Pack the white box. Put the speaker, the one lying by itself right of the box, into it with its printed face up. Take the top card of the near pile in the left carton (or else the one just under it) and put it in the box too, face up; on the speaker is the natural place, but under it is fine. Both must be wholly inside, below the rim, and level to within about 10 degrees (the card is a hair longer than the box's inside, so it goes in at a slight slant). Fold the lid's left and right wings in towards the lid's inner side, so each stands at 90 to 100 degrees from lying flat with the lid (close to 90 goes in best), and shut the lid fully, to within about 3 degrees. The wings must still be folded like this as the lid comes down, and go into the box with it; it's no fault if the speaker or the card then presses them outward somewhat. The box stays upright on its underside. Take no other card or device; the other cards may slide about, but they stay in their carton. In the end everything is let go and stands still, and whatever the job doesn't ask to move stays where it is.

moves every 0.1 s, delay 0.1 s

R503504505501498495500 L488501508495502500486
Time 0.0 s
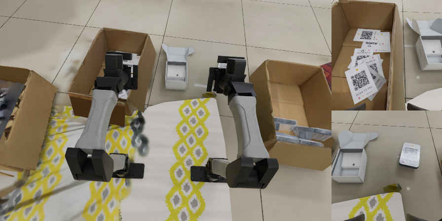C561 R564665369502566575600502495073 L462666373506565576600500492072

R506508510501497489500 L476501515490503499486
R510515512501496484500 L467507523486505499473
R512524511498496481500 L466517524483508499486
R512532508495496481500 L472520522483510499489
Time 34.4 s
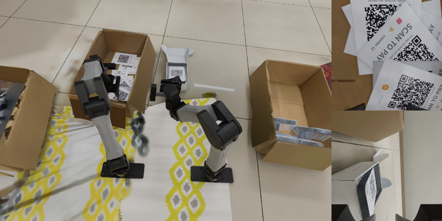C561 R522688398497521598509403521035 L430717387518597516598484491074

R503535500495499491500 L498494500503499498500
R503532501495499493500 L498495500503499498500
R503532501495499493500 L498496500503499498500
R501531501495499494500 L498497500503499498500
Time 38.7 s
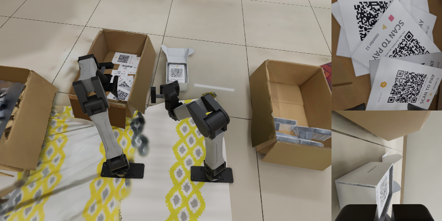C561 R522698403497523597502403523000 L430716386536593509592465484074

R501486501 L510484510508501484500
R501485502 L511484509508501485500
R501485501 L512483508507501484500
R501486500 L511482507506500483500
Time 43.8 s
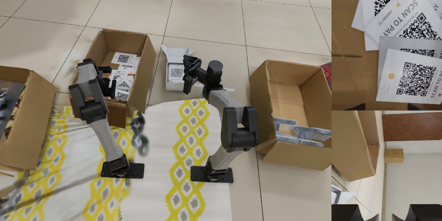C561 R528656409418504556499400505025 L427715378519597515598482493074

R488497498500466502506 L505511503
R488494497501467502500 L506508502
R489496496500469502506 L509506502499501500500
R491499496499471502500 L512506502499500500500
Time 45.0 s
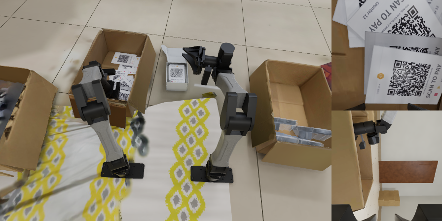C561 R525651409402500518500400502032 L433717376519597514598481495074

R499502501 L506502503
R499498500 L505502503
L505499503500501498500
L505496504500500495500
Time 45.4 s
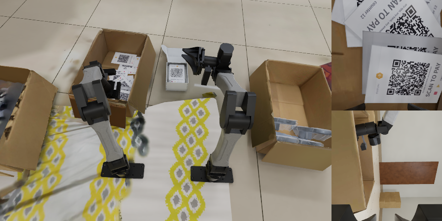C561 R525651409401500517500400502032 L434717376520597514598481495074

L505494504500500492500
L504492507501499490500
L502493510502500488500
L499495509501500486500
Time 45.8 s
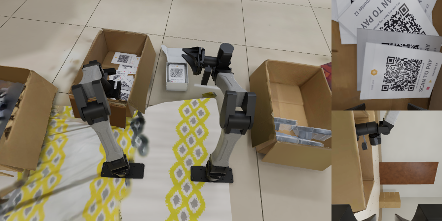C561 R525651409401500517500400502032 L435713376526596514597474496074

L499500508501500485500
L500505508500502484500
L502507506500502484500
L502506508501503484500
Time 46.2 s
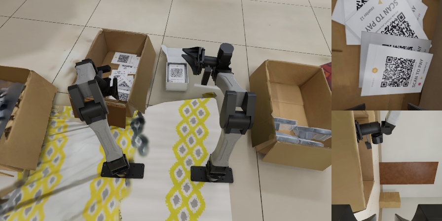C561 R525651409401500517500400502032 L434711376538591514592462498074

L503505507501504484500
L504504507501505484500
L504505507501505484500
L504506507502505485500
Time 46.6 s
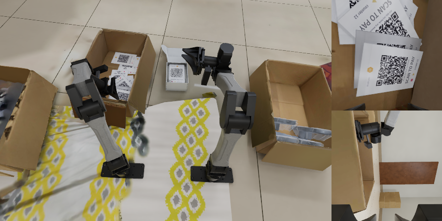C561 R525651409401500517500400502032 L436709375552585511585448497074

L502508508502504489500
L501509507502503493500
L500509507502502495500
L500509506501501496500
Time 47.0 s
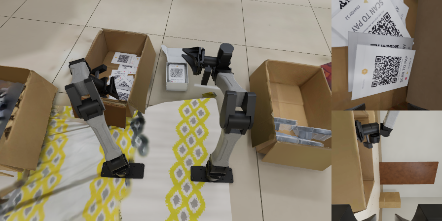C561 R525651409401500517500400502032 L436708376557582512582444494074

L499509505500501497500
L498510505500501497500
L498509504
L499506502
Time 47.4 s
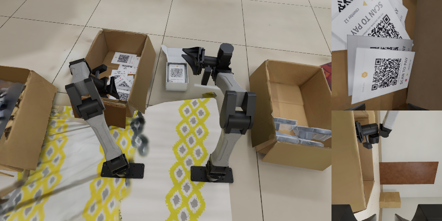C561 R525651409401500517500400502032 L436710377559580512581442494074

L500502501
L500502500
L499502500
L499503500
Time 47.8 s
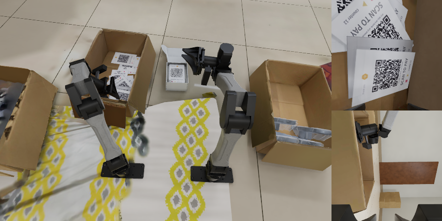C561 R525651409401500517500400502032 L436710377559580512581441493074

L499503500
L500502499
L500502499
L500502499
L500502499
L500502499
L497502500498502505500
L493502501497503511500
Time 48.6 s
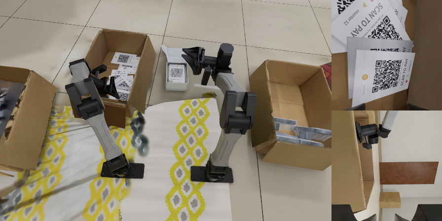C561 R525651409401500517500400502032 L436710378559580512581442493074

L489502501496505518500
L486501502495506522500
L490500503495508525500
L494500503495508526500
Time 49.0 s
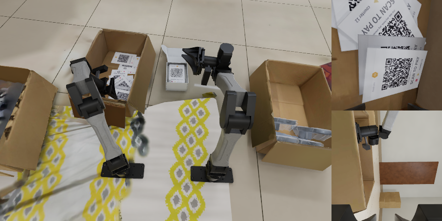C561 R525651409401500517500400502032 L432713377546589505589454491074

L495500501495507527500
L495500501495507528500
L495499498495506526500
L496497495495505525500
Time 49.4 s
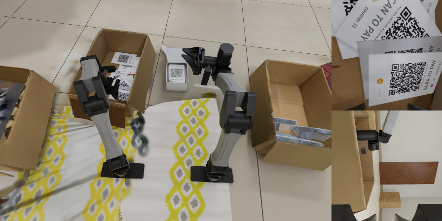C561 R525651409401500517500400502032 L431716379524597497596476484074

L496494495497503518500
L497490496499501512500
L498490497501500508500
L500492498502499506500
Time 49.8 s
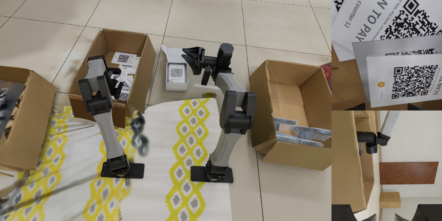C561 R525651409401500517500400502032 L430718378513599493597486482074

L502494499502499504500
L502496498502500504500
L502498498502501504500
L502500498502501504500
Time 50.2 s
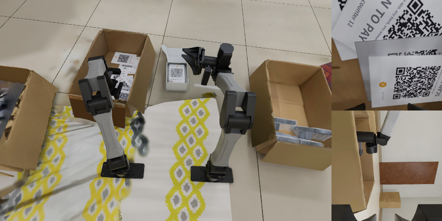C561 R525651409401500517500400502032 L430718378512599494598487483074

L502502498501501504500
L502504498501501503500
L502504497500501503500
L502503497
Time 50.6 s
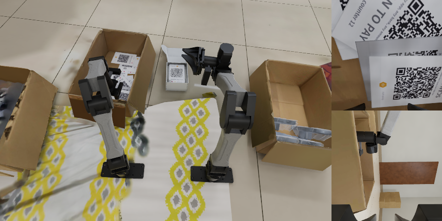C561 R525651409401500517500400502032 L430718378511599495598488484074

L502503497
L502503497
L502503497
L502503497
L502503497
L502503497
L502503497
L502503497
L502503497
L502503497
L502503497
L505503497
L509503497
L512503496
L513502496
L514502496
